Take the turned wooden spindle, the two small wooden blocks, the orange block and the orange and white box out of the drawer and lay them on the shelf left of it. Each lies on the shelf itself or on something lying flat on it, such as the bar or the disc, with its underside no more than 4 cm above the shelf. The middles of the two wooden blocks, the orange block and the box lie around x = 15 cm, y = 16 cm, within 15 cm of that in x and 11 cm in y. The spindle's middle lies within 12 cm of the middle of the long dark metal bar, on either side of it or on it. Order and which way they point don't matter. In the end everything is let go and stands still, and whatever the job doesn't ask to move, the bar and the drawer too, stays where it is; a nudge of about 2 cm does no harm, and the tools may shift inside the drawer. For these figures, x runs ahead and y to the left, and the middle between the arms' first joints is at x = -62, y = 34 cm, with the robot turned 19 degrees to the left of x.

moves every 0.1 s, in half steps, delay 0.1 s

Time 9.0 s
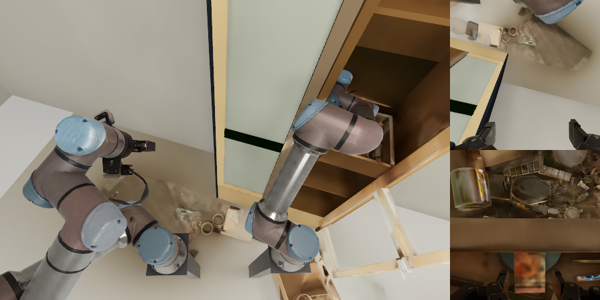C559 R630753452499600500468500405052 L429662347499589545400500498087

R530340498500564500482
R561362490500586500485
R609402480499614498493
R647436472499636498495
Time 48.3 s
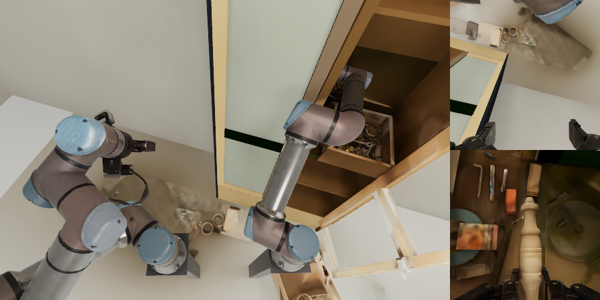C559 R614749472485597482405491529028 L429662347499589545400500498087

R488558497499506503490
R492544497
R495528498500502500516
R497518499500500500516
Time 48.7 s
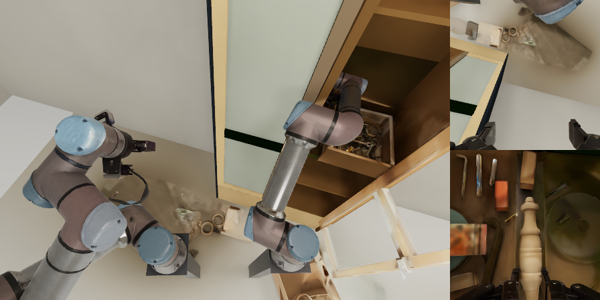C559 R613757471483597482406490533028 L429662347499589545400500498087

R497510499500500500516
R498506501500500500516
R498502501500500500515
hold
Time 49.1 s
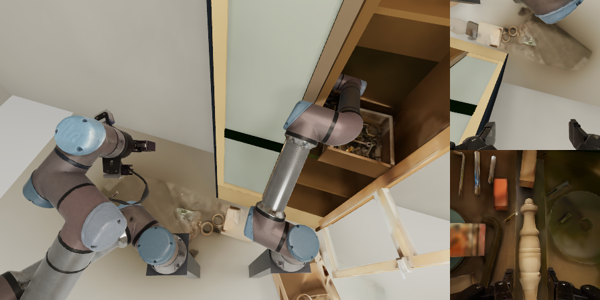C559 R612759471483597482406490533044 L429662347499589545400500498087

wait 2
R502484504
R505468507
R513432505
R521400504
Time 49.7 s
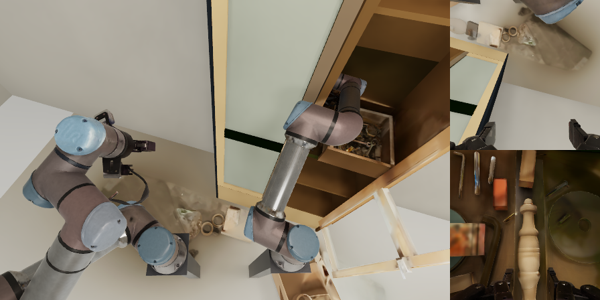C559 R612758471483597482406490533044 L429662347499589545400500498087

R535360495502500499507
R550326489504500498507
R573320468507500495517
R594324450509498492517
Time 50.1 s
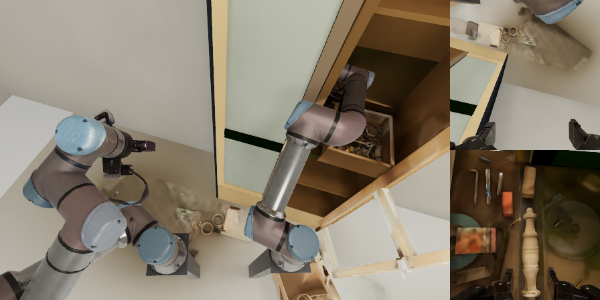C559 R616744471483597482406490533046 L429662347499589545400500498087

R617352429512498488525
R632380413514498487523
R630412408514498487524
R624434410514498487521
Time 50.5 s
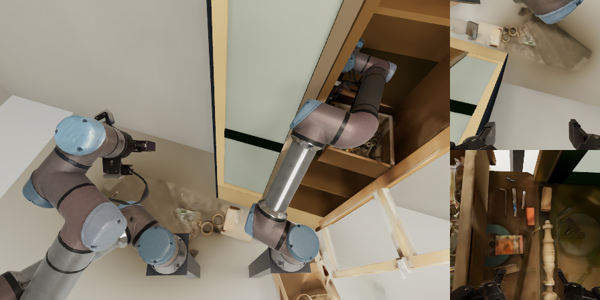C559 R628726464487598486406492532065 L429662347499589545400500498087

R604450424510500489516
R585462436509500490512
R564472452508500492508
R546478466507500495505
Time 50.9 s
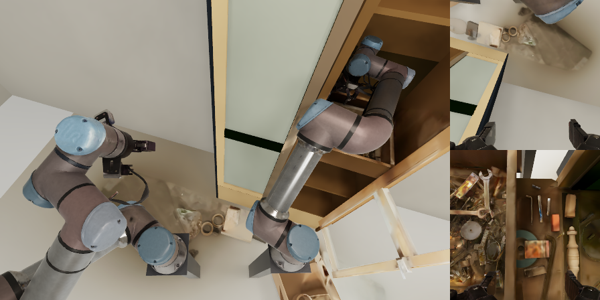C559 R641720455491599491405494531083 L429662347499589545400500498087

R530484478
R518488486
R511490491
R507492495
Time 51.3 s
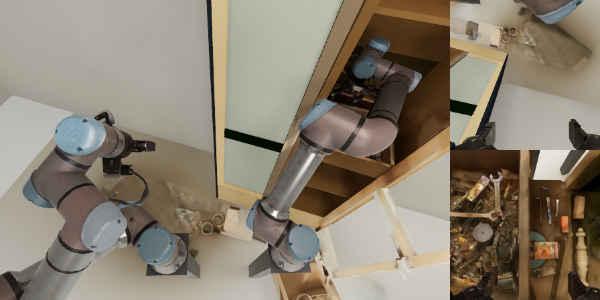C559 R645718452492599493405495531087 L429662347499589545400500498087

R505494496
R504494498
R502494499
R502496499
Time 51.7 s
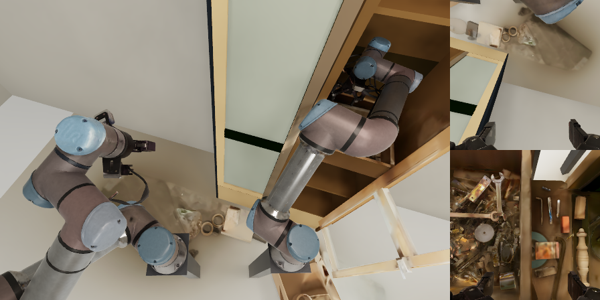C559 R646718451493599493405495531087 L429662347499589545400500498087

hold
hold
hold
hold
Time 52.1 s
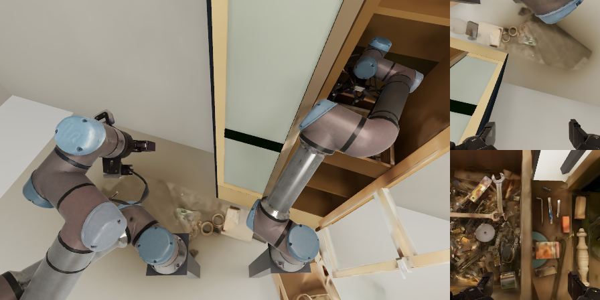C559 R646717451493600493405495531087 L429662347499589545400500498087

hold
hold
hold
hold
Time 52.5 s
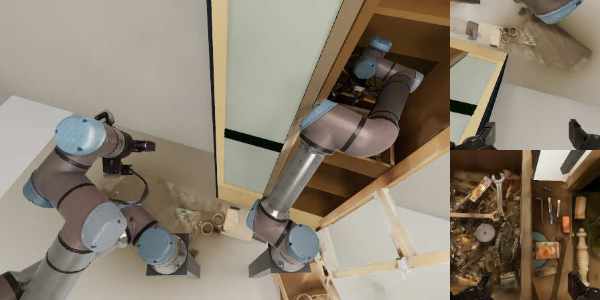C559 R646717451493600493405495531087 L429662347499589545400500498087

hold
hold
hold
hold
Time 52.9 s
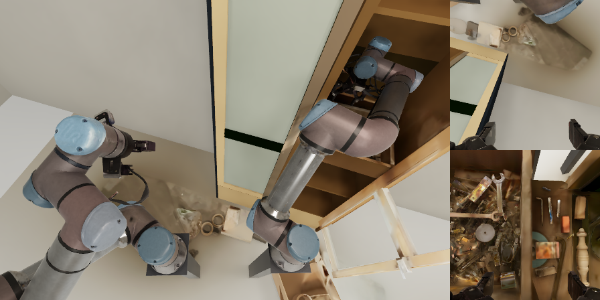C559 R646717451493600493405495531087 L429662347499589545400500498087

hold
hold
hold
hold
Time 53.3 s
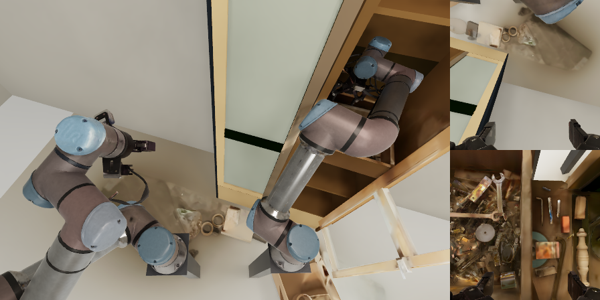C559 R646717451493600493405495531087 L429662347499589545400500498087

done
